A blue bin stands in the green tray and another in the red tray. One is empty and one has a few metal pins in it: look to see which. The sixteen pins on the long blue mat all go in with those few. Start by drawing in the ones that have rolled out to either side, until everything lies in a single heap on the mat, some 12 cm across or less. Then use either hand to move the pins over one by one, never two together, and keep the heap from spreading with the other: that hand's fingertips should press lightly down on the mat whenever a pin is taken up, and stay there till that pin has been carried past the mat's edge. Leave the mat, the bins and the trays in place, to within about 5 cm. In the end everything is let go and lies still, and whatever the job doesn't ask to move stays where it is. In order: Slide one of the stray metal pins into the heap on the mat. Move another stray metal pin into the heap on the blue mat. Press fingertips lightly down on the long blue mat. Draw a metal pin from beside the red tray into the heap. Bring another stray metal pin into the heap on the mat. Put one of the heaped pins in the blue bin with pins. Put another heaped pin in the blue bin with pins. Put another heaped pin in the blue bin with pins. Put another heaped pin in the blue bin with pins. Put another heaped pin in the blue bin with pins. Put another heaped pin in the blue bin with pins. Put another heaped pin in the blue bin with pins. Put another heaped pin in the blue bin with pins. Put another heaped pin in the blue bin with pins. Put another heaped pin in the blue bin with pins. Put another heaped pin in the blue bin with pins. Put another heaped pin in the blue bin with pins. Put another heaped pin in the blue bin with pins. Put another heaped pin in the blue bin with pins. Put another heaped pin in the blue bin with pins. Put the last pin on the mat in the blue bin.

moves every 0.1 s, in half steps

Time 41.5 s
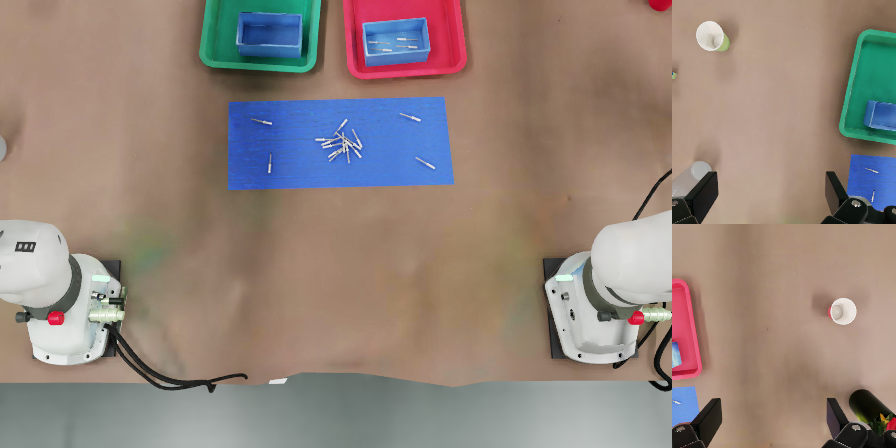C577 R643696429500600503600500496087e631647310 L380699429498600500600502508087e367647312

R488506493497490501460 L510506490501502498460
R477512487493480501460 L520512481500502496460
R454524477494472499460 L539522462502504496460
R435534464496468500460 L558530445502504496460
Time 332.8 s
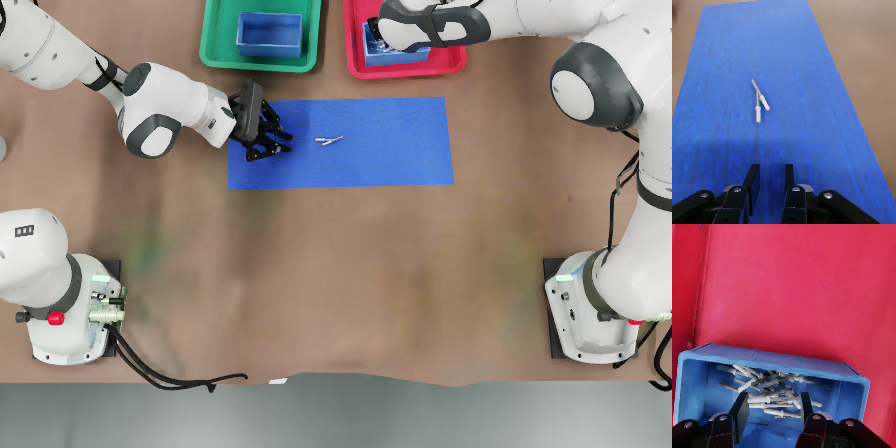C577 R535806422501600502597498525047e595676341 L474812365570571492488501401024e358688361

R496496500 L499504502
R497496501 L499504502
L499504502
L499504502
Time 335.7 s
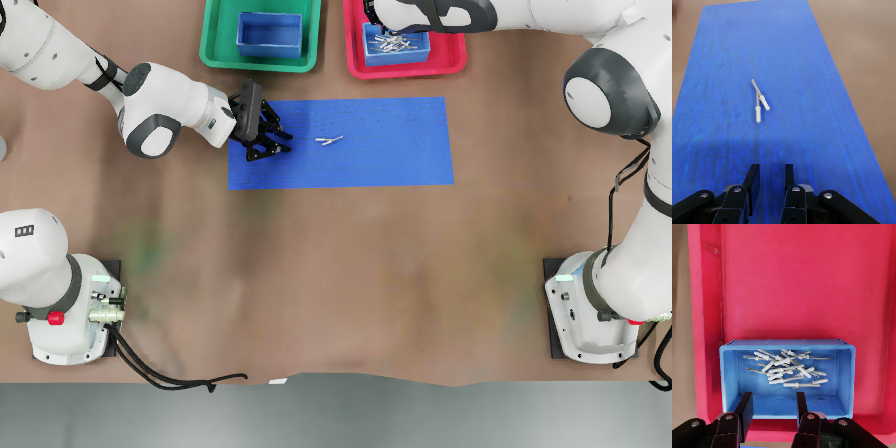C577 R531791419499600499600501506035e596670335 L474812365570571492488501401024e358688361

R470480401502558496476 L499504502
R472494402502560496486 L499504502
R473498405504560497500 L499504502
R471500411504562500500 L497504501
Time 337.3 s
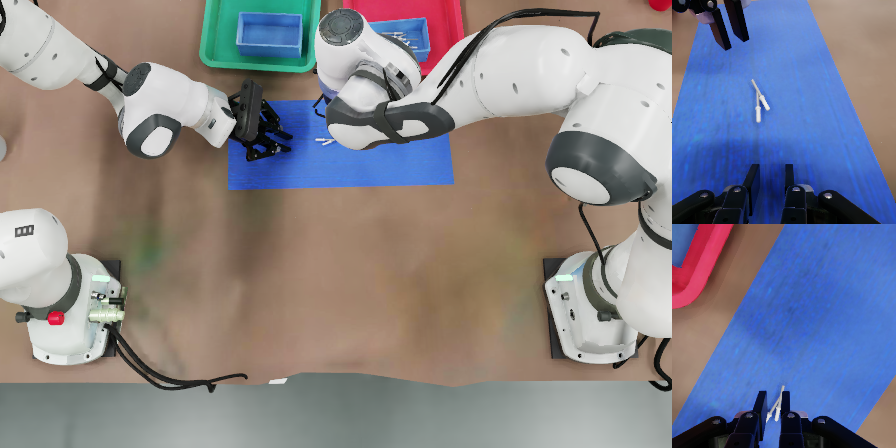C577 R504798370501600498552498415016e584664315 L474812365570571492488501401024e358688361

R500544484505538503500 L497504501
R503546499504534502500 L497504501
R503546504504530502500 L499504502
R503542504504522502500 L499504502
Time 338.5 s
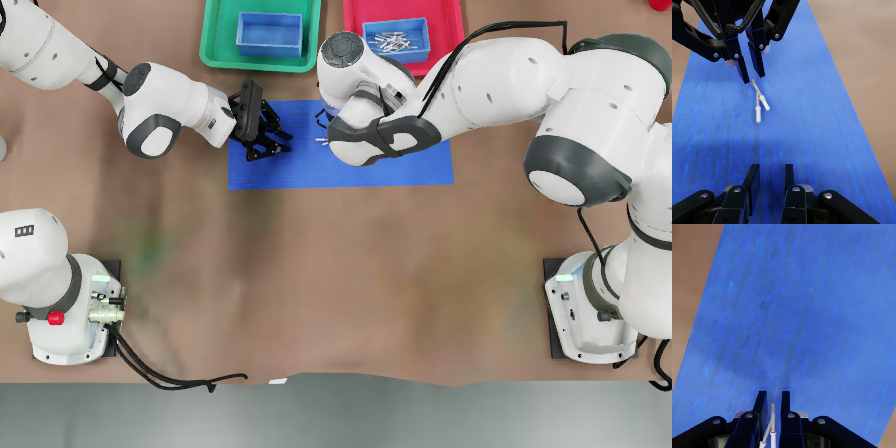C577 R504810368501600498537497407016e579669317 L474812365570571492488501401024e358688361

R494512506505506503500 L497504501
R495512504505506503500 L497504501
R497510505504506502500 L497504501
R497510505504506502500 L497504501
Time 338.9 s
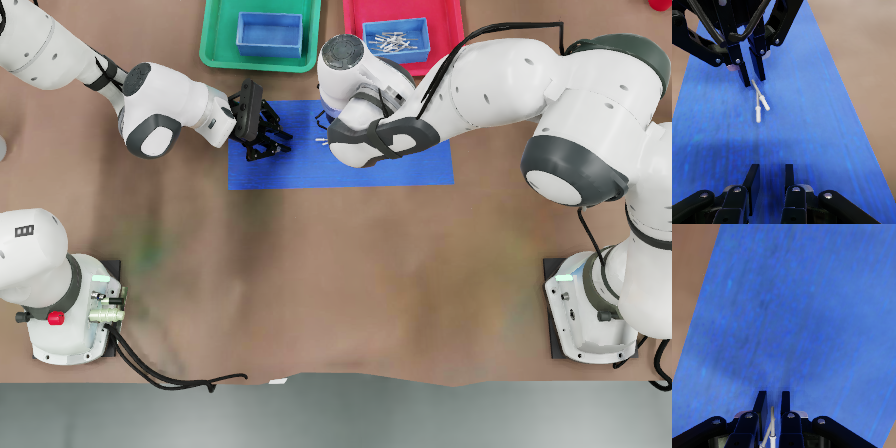C577 R505812368501600498537498407016e578670317 L474812365570571492488501401024e358688361

R494508506504506502500 L497504501
R494504506505506503500 L497504501
R493504508505506503500 L497504501
R494502506505506503500 L497504501
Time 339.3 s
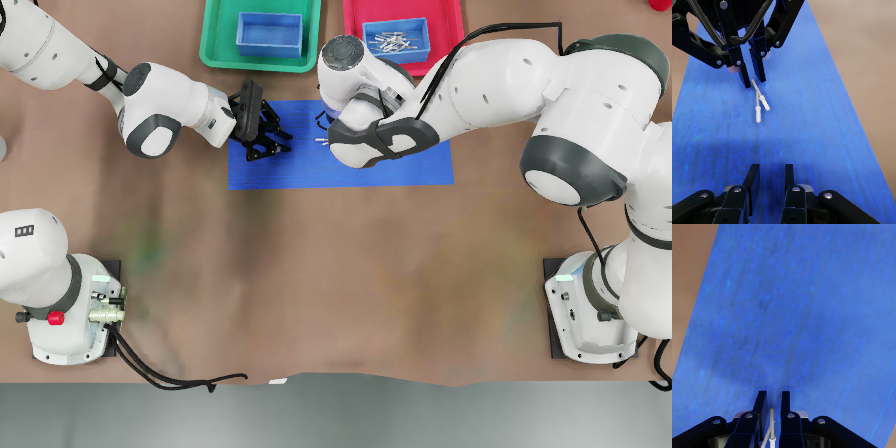C577 R505812368501600498537498407016e578670317 L474812365570571492488501401024e358688361

R494502506504506502500 L497504501
R494502506504506502500 L497504501
R494502506504506502500 L497504501
R494502506504506502500 L497504501
R494502506504506502500 L497504501
R495502504504506502500 L497504501
R496502503 L497504501
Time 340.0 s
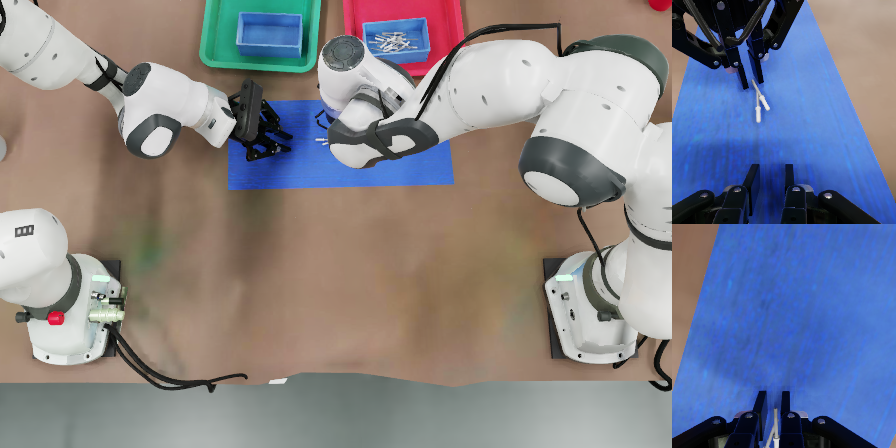C577 R504812368501600499535499407016e578670317 L474812365570571492488501401024e358688361

L497504501
L497504501
L497504501
L497504501
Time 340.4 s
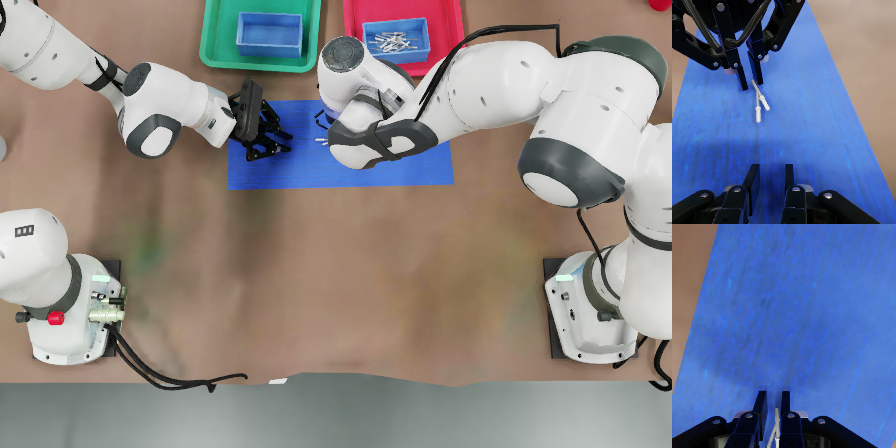C577 R504812369500600500535499406016e577670317 L474812365570571492488501401024e358688361

L497504501
L497504501
L497504501
L497504501
L497504501
L497504501
L497504501
L497504501
L497504501
L497504501
R501500498500500500484 L497504501
R501500498500500500484 L497504501
R501500498500500500487 L497504501
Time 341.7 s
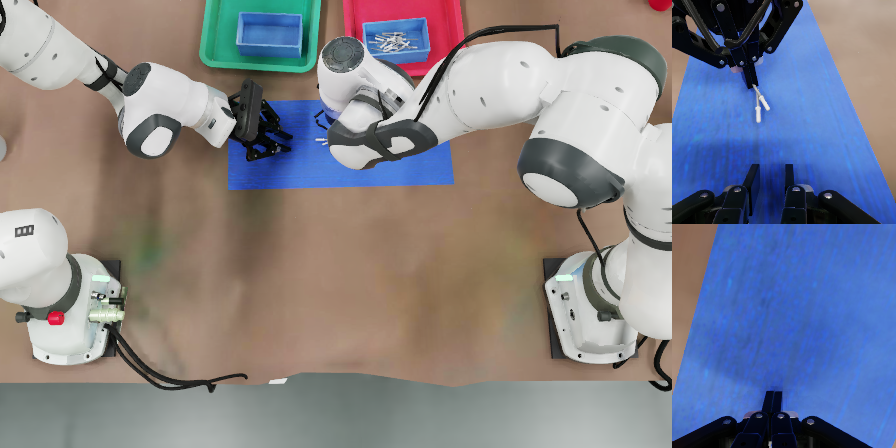C577 R504812369500600500535500406003e578670316 L474812365570571492488501401024e358688361

L497504501
L497504501
L497504501
L497504501
L497504501
L497504501
L497504501
R506486497 L497504501
R510472494 L497504501
R510446494 L497504501
R510420494 L497504501
R521394516500506500497 L497504501
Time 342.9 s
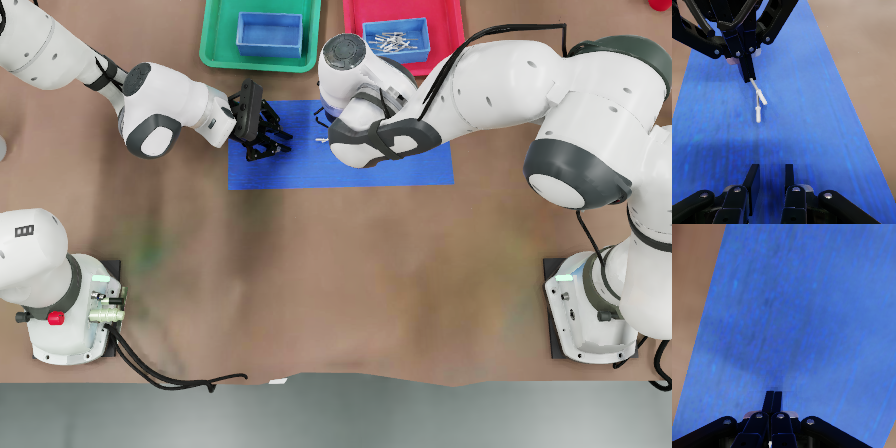C577 R503808369499600501534501406003e579668315 L474812365570571492488501401024e358688361

R536376534499510497497 L497504501
R551398556497512496497 L497504501
R561428568497510496497 L497504501
R564458574496510498497 L497504501
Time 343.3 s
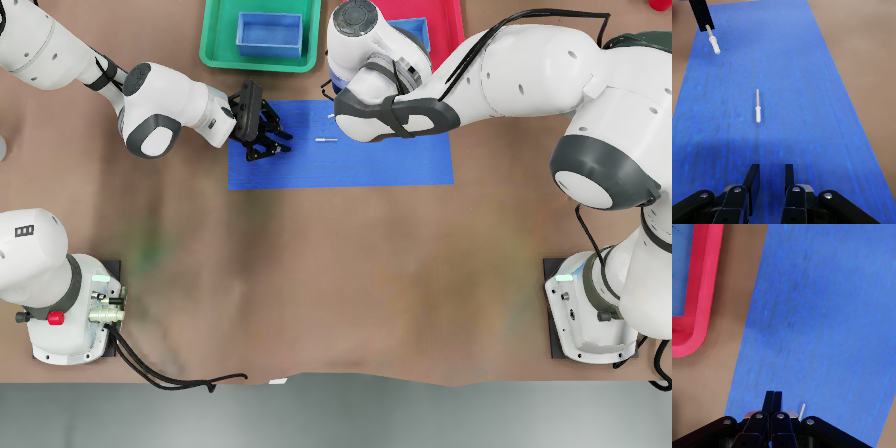C577 R508795378499600502528502404003e585662314 L474812365570571492488501401024e358688361

R549480552495504497497 L497504501
R545484555495502497497 L497504501
R542482560495502497497 L497504501
R544478573494502499497 L497504501
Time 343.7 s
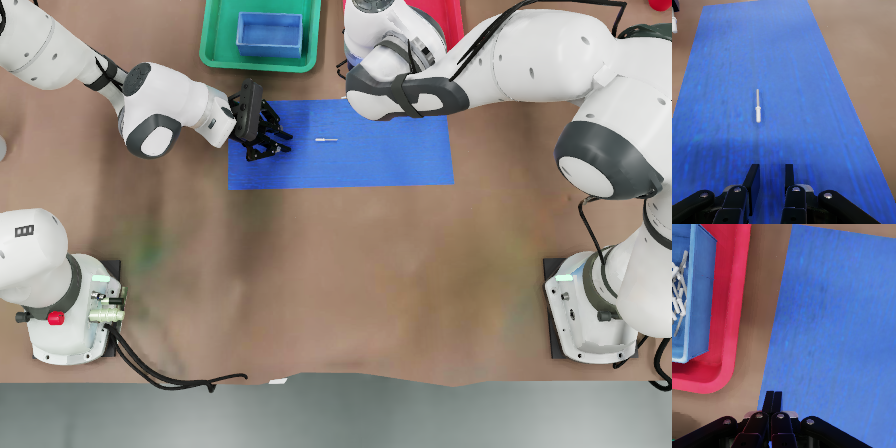C577 R516793387500600502522502403003e588662316 L474812365570571492488501401024e358688361

R533480560 L497504501
R534480567494500499497 L497504501
R535484569495500497497 L497504501
R536484579495502497497 L497504501
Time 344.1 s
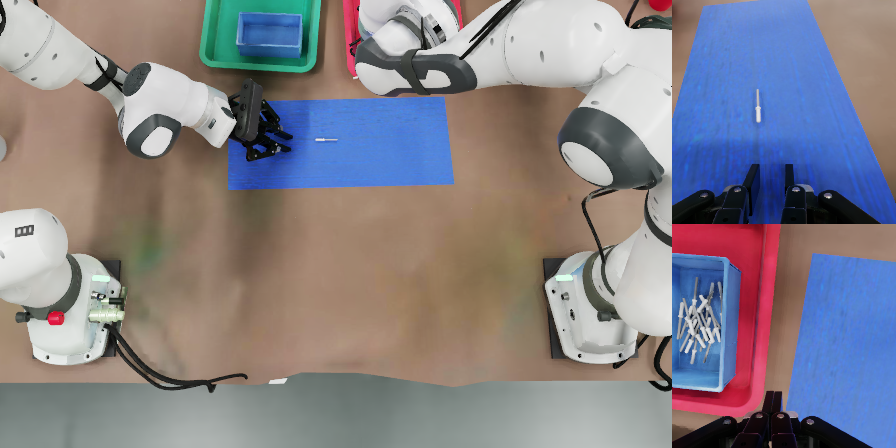C577 R522791396499600502518502402003e590662319 L474812365570571492488501401024e358688361

R526490565 L497504501
R528494570494500499497 L497504501
R532498575494500499497 L497504501
R538500585496500500497 L497504501
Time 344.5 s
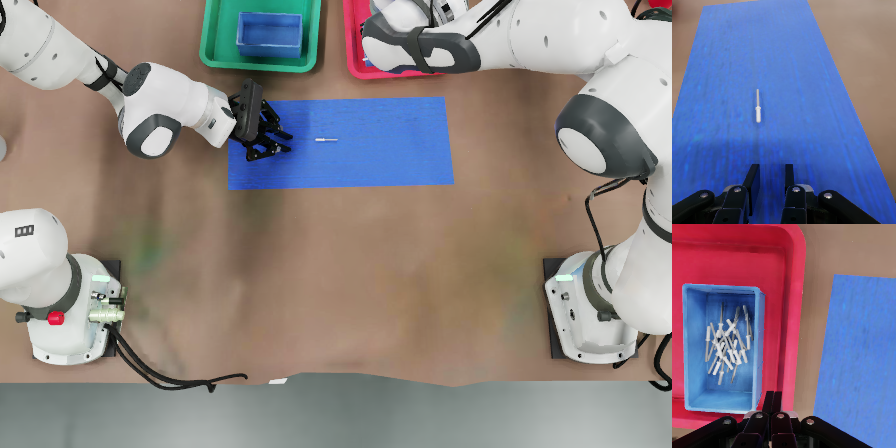C577 R527790406499600502515502401003e590664322 L474812365570571492488501401024e358688361

R528500568 L497504501
R528514568494500499497 L497504501
R527526567494500499497 L497504501
R526534569494502499497 L497504501
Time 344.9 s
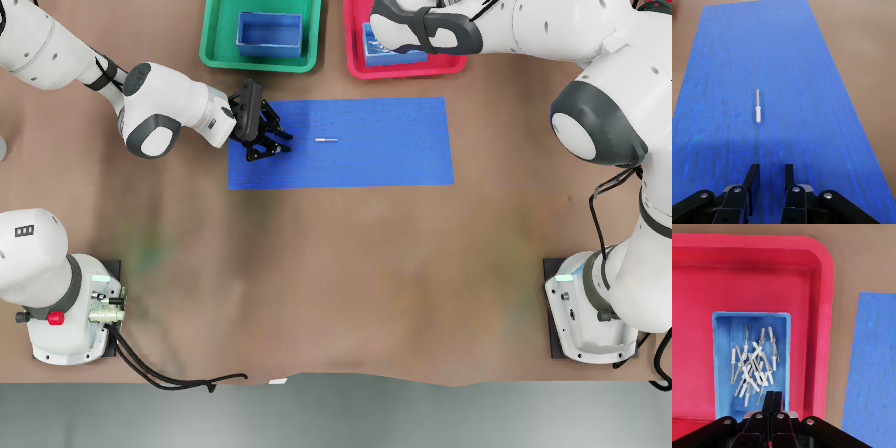C577 R533792415499600502511502401003e591667327 L474812365570571492488501401024e358688361

R521530557 L497504501
R512536541 L497504501
R502538526496498500497 L497504501
R495538518 L497504501
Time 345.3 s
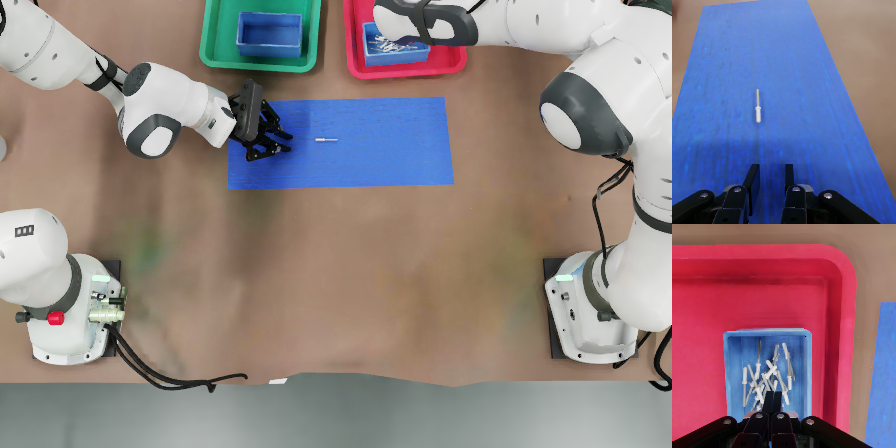C577 R536797420500600501509501400002e589671331 L474812365570571492488501401024e358688361

R493536517 L497504501
R493530517 L497504501
R493526517497498501497 L497504501
R493516517 L497504501
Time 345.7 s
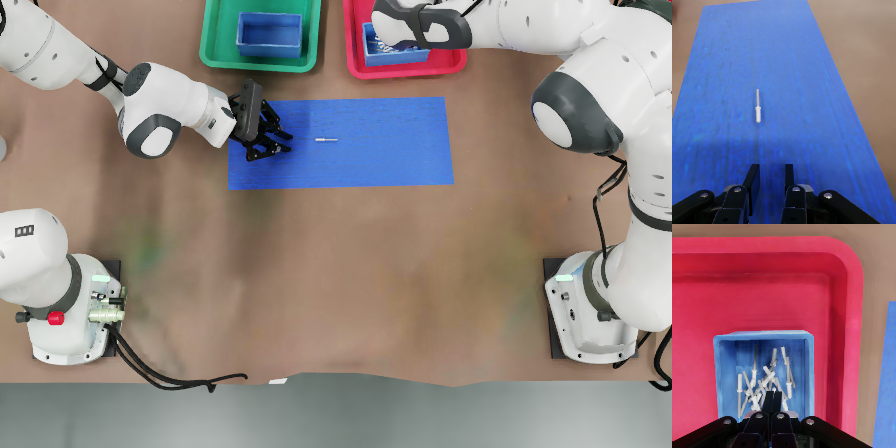C577 R536802420501600500508500400002e588673332 L474812365570571492488501401024e358688361

R493514517 L497504501
R493514517 L497504501
R493518517 L497504501
R494516515 L497504501
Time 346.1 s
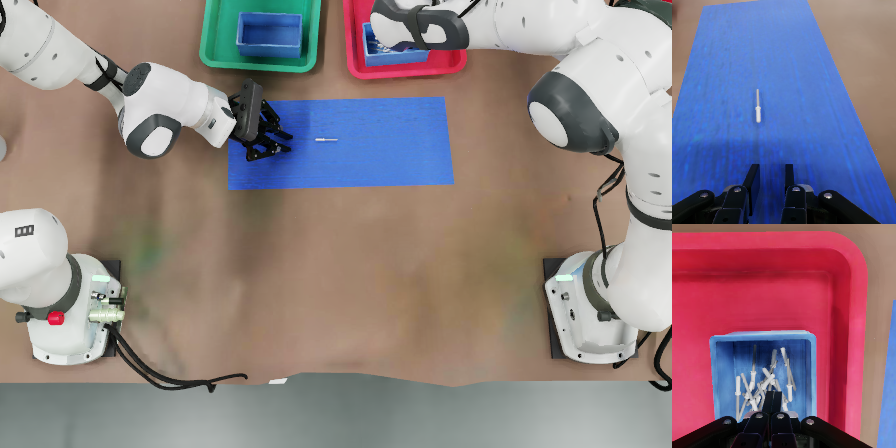C577 R536804420501600500508500400002e587674333 L474812365570571492488501401024e358688361

R494512515 L497504501
R494506515 L497504501
R492502514 L497504501
R492500514 L497504501
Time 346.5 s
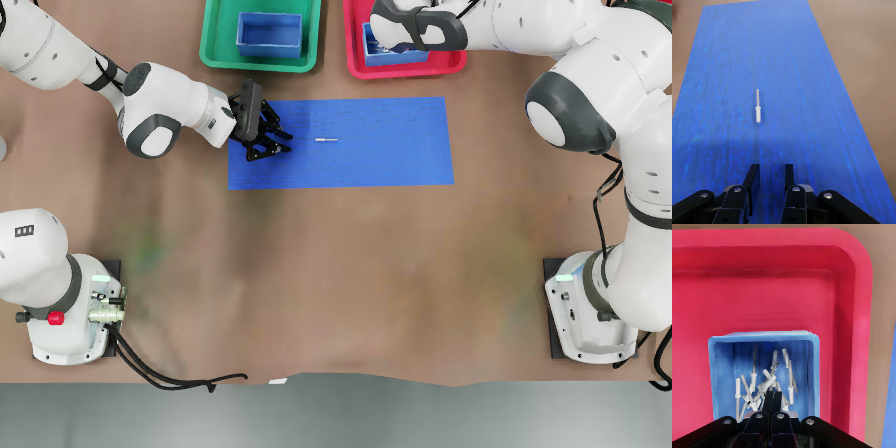C577 R536805420501600500508500400002e587675334 L474812365570571492488501401024e358688361

R493502512 L497504501
R496502507 L497504501
L497504501
L497504501
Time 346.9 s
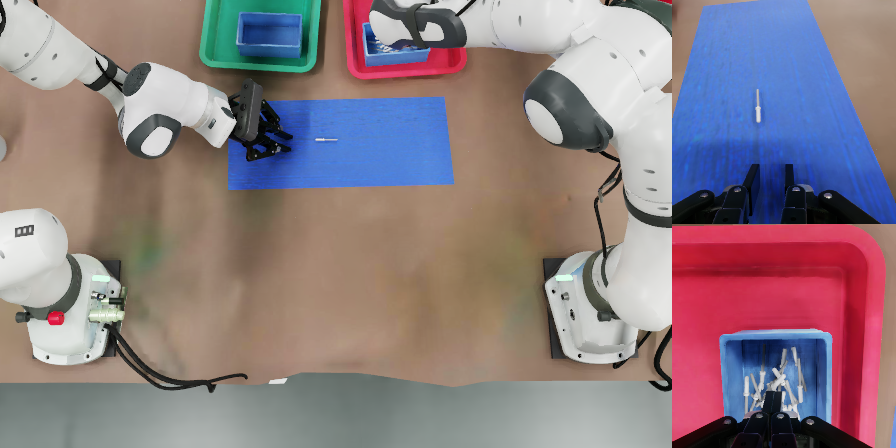C577 R535806422500600501508501400002e587676335 L474812365570571492488501401024e358688361

R498500495 L497504501
R498498495 L497504501
R500498496 L497504501
R502498496 L497504501
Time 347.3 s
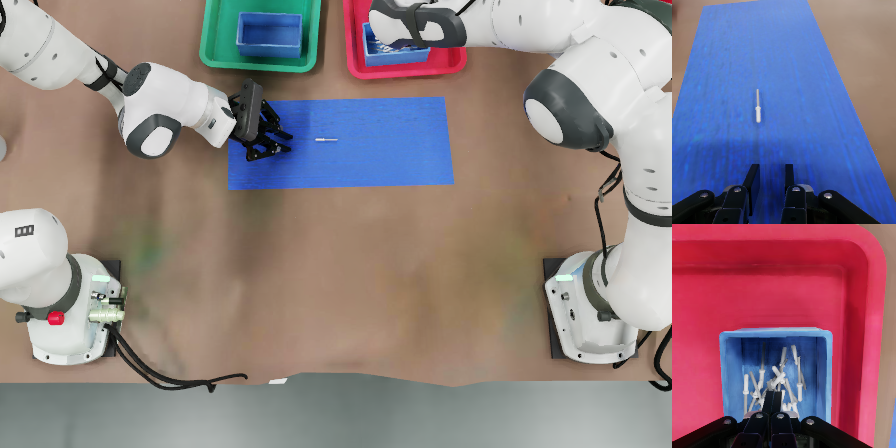C577 R535805422500600500509500400002e587676335 L474812365570571492488501401024e358688361

R502500496 L497504501
R502500496 L497504501
R502500496 L497504501
R502500496 L497504501
R502500496498498499517 L497504501
R502498496500498500517 L497504501
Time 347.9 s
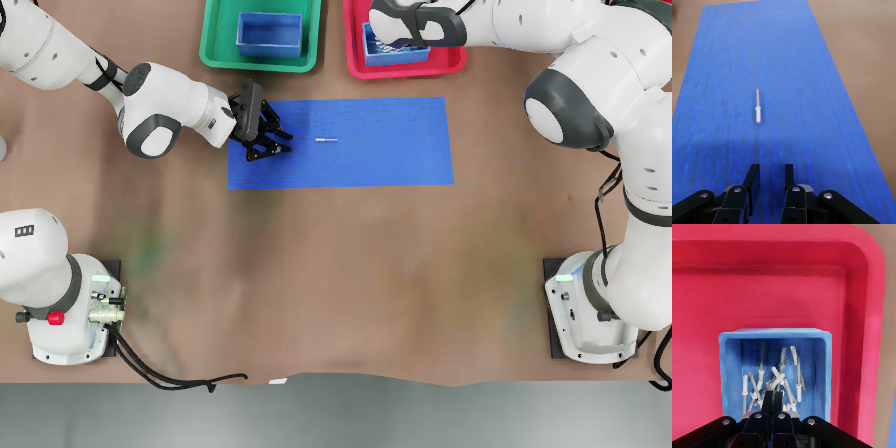C577 R535806422500600500509500400009e587676335 L474812365570571492488501401024e358688361

R501498498500500500516 L497504501
R501498498500500500506 L497504501
L497504501
L497504501
L497504501
L497504501
L497504501
L497504501
L497504501
R502484496 L497504501
R502470496 L497504501
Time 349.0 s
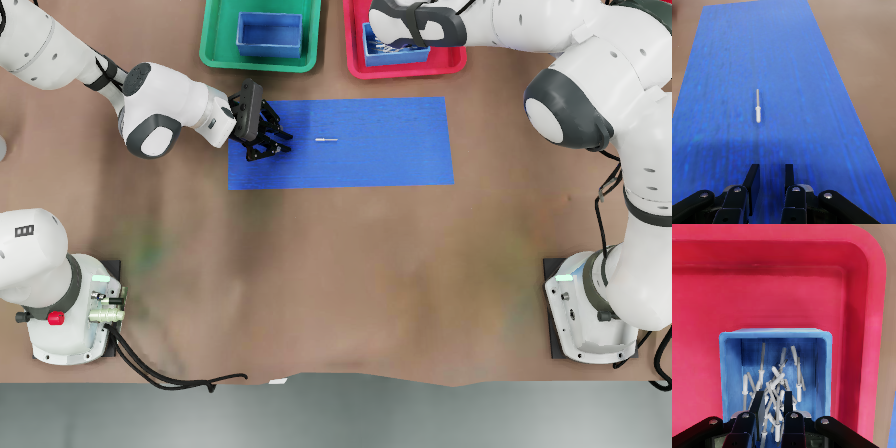C577 R535805422500600500509500400020e587676335 L474812365570571492488501401024e358688361

R502434492 L497504501
R503402486 L497504501
R490400465500502500500 L497504501
R477412442 L497504501
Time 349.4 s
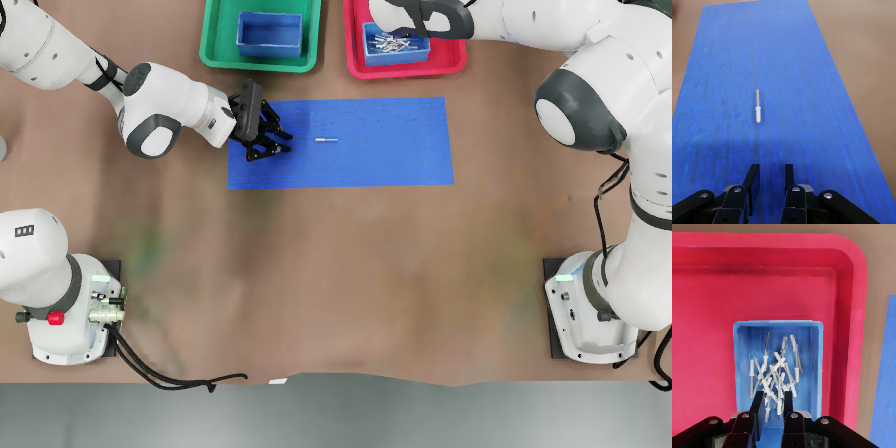C577 R533795421498600499510500400020e589672332 L474812365570571492488501401024e358688361

R468436425500504496500 L497504501
R461468410500506496500 L497504501
R457490403501508494500 L497504501
R459502404503508495500 L497504501
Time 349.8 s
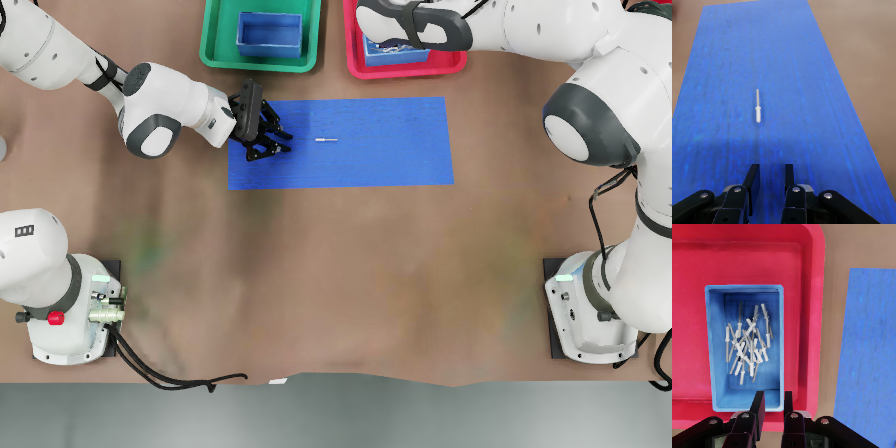C577 R524789411498600498510498400020e589668326 L474812365570571492488501401024e358688361

R477504430503508495500 L497504501
R477504435505508496500 L497504501
R473504437506508497500 L497504501
R464504430508508498500 L497504501
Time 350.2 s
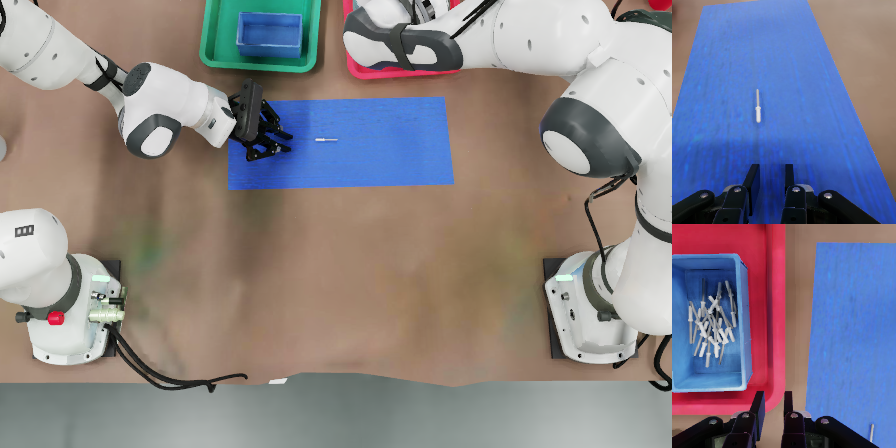C577 R518791401499600496508496400020e586667323 L474812365570571492488501401024e358688361

R474502444508506498500 L497504501
R469502440508506498500 L497504501
R469504437508508498500 L497504501
R462506429508508498500 L497504501
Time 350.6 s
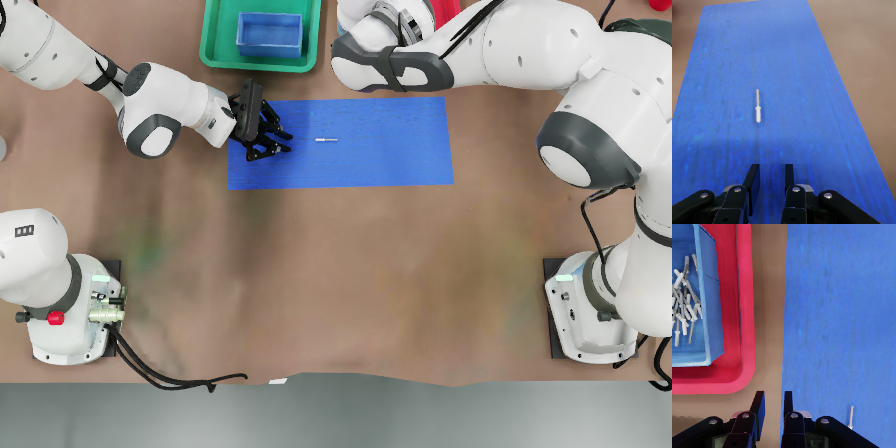C577 R510792391499600496507496400020e584666320 L474812365570571492488501401024e358688361

R474502444508508498500 L497504501
R471504441508506498500 L497504501
R468504441508508498500 L497504501
R460506432508508498500 L497504501
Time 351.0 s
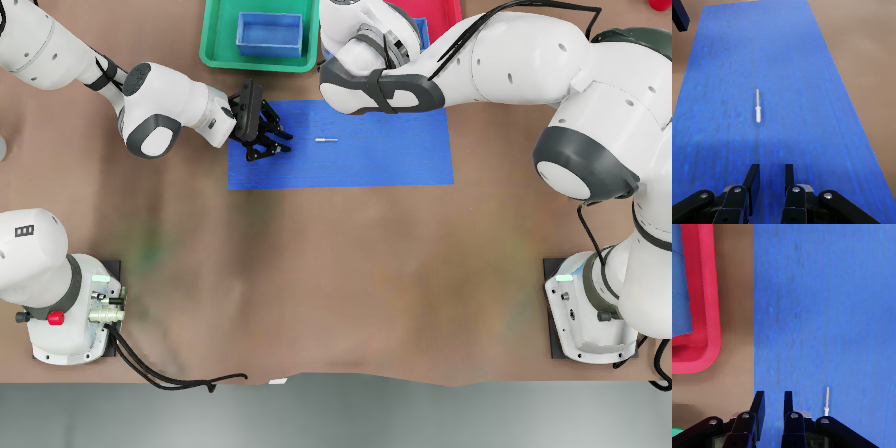C577 R504794382499600496505496400020e582666317 L474812365570571492488501401024e358688361

R470504447508506498500 L497504501
R466510445508506498500 L497504501
R466518445507506499500 L497504501
R459526438507508499500 L497504501
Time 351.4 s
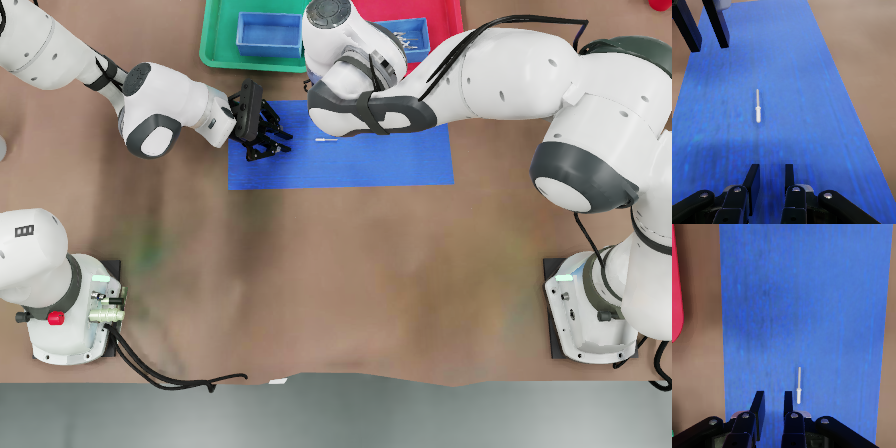C577 R497794373500600496504496400020e580667314 L474812365570571492488501401024e358688361

R470524456508506498500 L497504501
R479544472508508498500 L497504501
R488558489510508499500 L497504501
R494566499509508500500 L497504501
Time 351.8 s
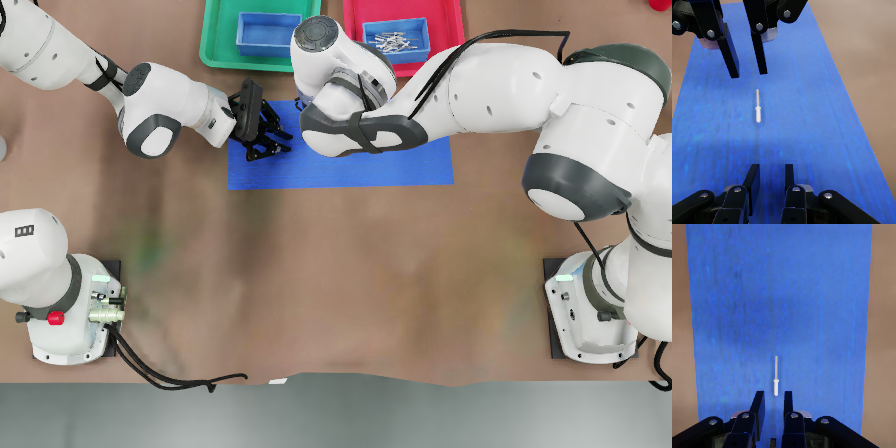C577 R493799367500600496503496400020e577668312 L474812365570571492488501401024e358688361

R496560503509506500500 L497504501
R497552501507506499500 L497504501
R496542503507504499500 L497504501
R496534503507504499500 L497504501
